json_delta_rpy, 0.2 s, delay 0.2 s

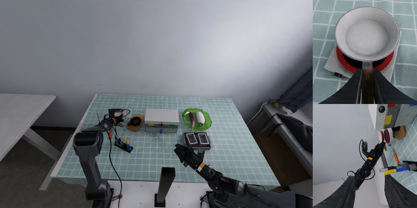R 193 -85 218, 70 71 -10, -17 3 -98, 35. L 486 354 71, 71 10 -70, 10 -99 -4, 13. Camera -110 38 865, 70 0 -71, 2 -100 2

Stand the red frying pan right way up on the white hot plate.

{"right": {"grip": 0.36}, "left": {"position": {"x": 0.3, "y": -0.3, "z": -0.3}, "grip": 0.00}}
